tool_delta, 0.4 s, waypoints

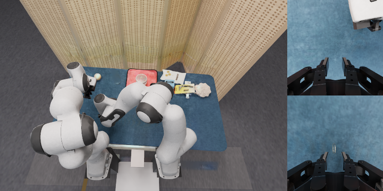R -253 1169 471, 0 100 0, 99 0 17, 27. L -377 998 584, 1 100 0, -5 0 -100, 28. Camera 1231, 2 86 51, 100 -2 0

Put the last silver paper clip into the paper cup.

R502497530501500500499 L500500500500500500501
